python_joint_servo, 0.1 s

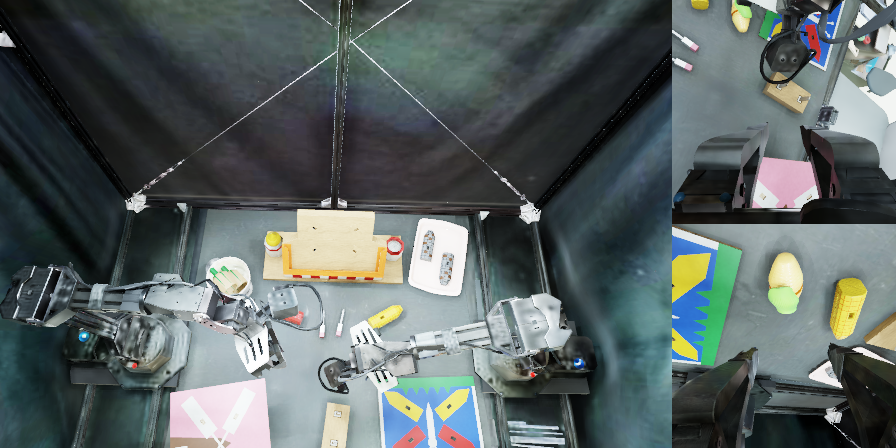R joints 8 13 5 -9 88 -15, -17 -123 128, 20 -26 -94, 89 45 7, 54. L joints -4 -20 9 -10 65 -30, -64 104 319, -21 -53 -82, -84 -33 43, 24. Camera -217 18 1244, 43 -2 -90, 2 -100 3
right.servo_j([0.148, 0.228, 0.082, -0.162, 1.538, -0.257])
right.gripper.move(0.054)
left.servo_j([-0.076, -0.341, 0.157, -0.182, 1.140, -0.532])
left.gripper.move(0.024)

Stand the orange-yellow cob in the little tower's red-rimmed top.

right.servo_j([0.125, 0.347, 0.075, -0.145, 1.518, -0.323])
right.gripper.move(0.055)
left.servo_j([-0.199, -0.489, 0.360, 0.149, 1.050, -0.516])
left.gripper.move(0.026)
